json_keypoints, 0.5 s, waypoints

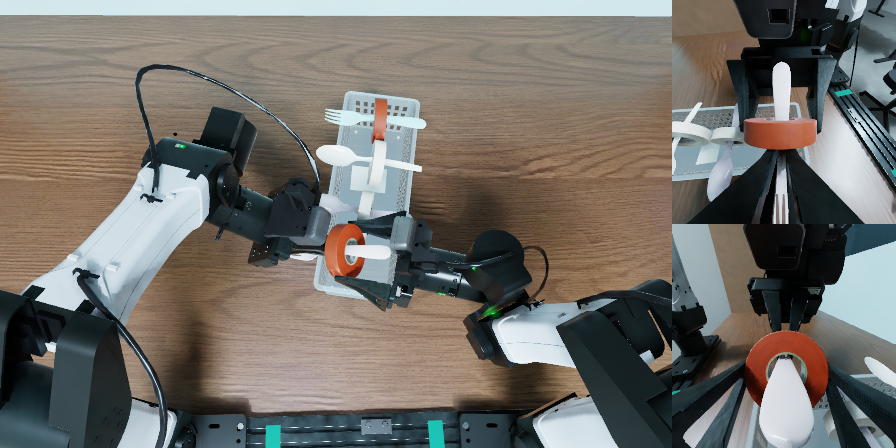R 241 4 158, 24 97 -5, 97 -24 -2, 74. L 247 37 161, -20 -81 -56, -97 23 1, 9. Camera 54 25 792, 34 0 -94, 0 -100 0
{"right": {"points": [212.0, -112.3, 163.9, 195.1, 15.4, 159.0, 286.3, -7.2, 157.3]}, "left": {"points": [270.7, 134.0, 227.4, 232.6, 40.6, 160.9, 261.0, 33.8, 160.5]}}

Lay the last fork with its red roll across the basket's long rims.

{"right": {"points": [210.8, -112.3, 164.1, 185.1, 17.5, 158.6, 293.8, -9.5, 155.6]}, "left": {"points": [270.8, 134.1, 227.2, 237.1, 39.6, 160.6, 256.5, 35.0, 160.4]}}
